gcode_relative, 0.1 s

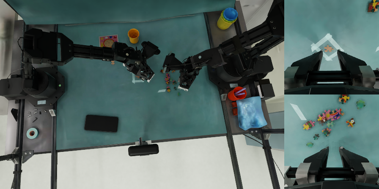R -34 -233 40, 0 0 -100, 91 -41 0, 23. L 16 -11 29, -1 0 -100, -65 -76 1, 34. Camera -271 -8 861, 21 -1 -98, -10 -100 -1

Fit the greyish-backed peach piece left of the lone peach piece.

T1 G91 G1 X0.0 Y0.0 Z0.0 A0.0 B0.0 C0.0 S22.4
T2 G91 G1 X0.0 Y0.5 Z-1.9 A0.0 B0.0 C0.0 S33.9
